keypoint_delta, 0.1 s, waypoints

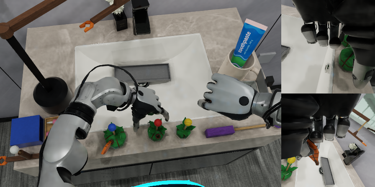R 157 487 216, -3 91 42, 97 12 -21, 5, tips -6 -88 145, -9 -109 143, 6 -80 107, 19 -83 99, 33 -86 91. L 26 628 219, 5 94 -34, 94 7 33, 73, tips -14 45 146, -16 140 142, 7 78 106, 19 80 98, 33 85 91. Camera 669, 0 90 44, 100 0 0

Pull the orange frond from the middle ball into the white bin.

R556509555535503494521501486t500501500i500499500 L475468525472510522508498498t502506501i502496501
